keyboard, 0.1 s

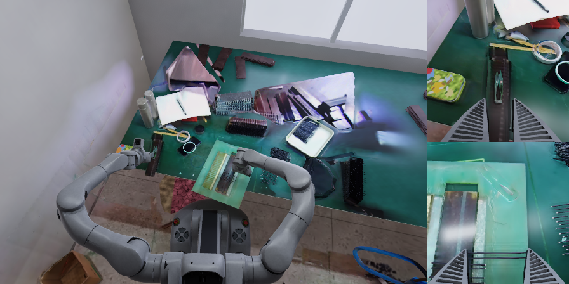R 166 1378 700, 10 97 24, 94 -1 -35, 86. L -390 1283 774, 2 82 58, 100 0 -3, 40. Camera 1420, 0 83 56, 100 0 0

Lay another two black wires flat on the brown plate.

R> a19 f1 w7 i2 e1 l1 x11 L> z2
